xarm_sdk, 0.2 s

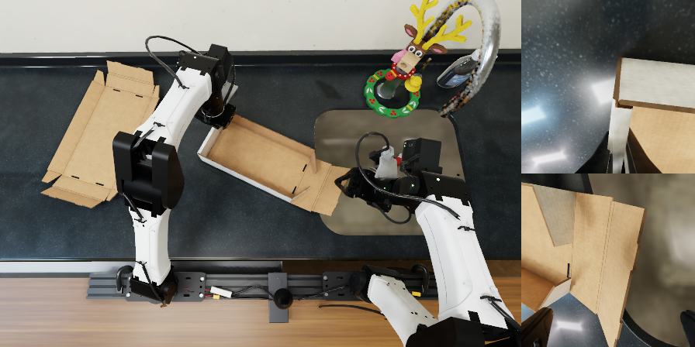R 236 -214 103, 24 45 -86, -23 -84 -50, 84. L 436 130 50, -1 4 -100, -45 -89 -3, 9. Camera 90 1 780, 26 1 -96, 0 -100 -1
right.set_servo_cartesian([235.6, -214.4, 102.7, -150.2, -5.5, -18.3])
right.set_gripper_position(742)
left.set_servo_cartesian([436.3, 130.3, 50.1, -178.1, 1.8, -26.5])
left.set_gripper_position(75)

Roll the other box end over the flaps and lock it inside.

right.set_servo_cartesian([233.6, -210.6, 86.5, -145.4, 0.2, -26.4])
right.set_gripper_position(776)
left.set_servo_cartesian([435.1, 131.7, 48.1, -177.9, 2.4, -25.9])
left.set_gripper_position(0)
